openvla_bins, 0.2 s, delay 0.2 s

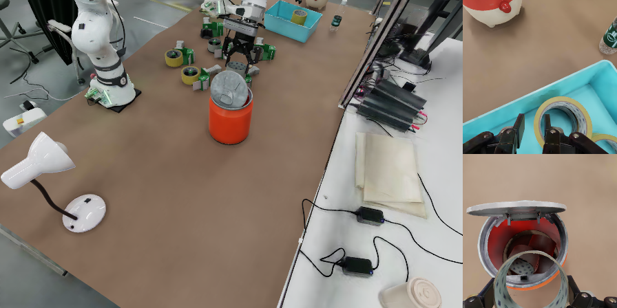R 20 -329 969, -26 85 46, -90 -38 20, 80. L 439 -1005 1623, 36 29 89, 56 70 -45, 28. Camera 863, 6 -58 -81

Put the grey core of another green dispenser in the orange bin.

125 133 126 128 128 128 167 128 131 133 128 128 128 80
